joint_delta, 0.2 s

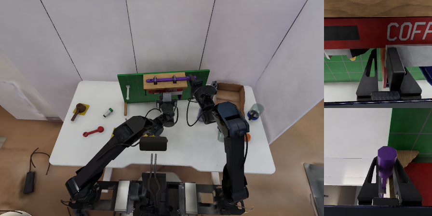R joints 17 124 -56 -69 4 90, 527 -160 259, 94 34 1, 1 -1 -100, 22. L joints -50 151 -93 -63 56 3, 488 -31 182, 99 10 1, 10 -99 1, 20. Camera -170 -31 992, 57 2 -82, 3 -100 0

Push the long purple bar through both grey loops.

R500500500500500500478 L499499505501500502501
